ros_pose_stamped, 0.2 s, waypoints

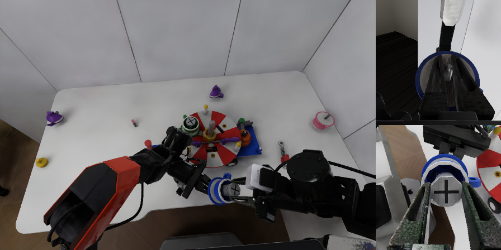R 161 -59 223, 28 70 -65, 94 -33 4, 29. L 175 -25 152, -59 -80 -9, 81 -58 -11, 8. Camera 73 61 688, 51 -5 -86, -9 -100 0
right_pose: {position: {x: 0.1610, y: -0.0586, z: 0.2234}, orientation: {x: -0.738, y: -0.531, z: -0.351, w: 0.225}}
right_gripper: {position: 0.0293}
left_pose: {position: {x: 0.1752, y: -0.0248, z: 0.1521}, orientation: {x: 0.641, y: 0.369, z: -0.617, w: 0.270}}
left_gripper: {position: 0.0078}

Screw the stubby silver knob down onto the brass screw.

right_pose: {position: {x: 0.1616, y: -0.0586, z: 0.2219}, orientation: {x: -0.722, y: -0.552, z: -0.353, w: 0.223}}
right_gripper: {position: 0.0153}
left_pose: {position: {x: 0.1754, y: -0.0249, z: 0.1516}, orientation: {x: 0.641, y: 0.369, z: -0.617, w: 0.269}}
left_gripper: {position: 0.0000}
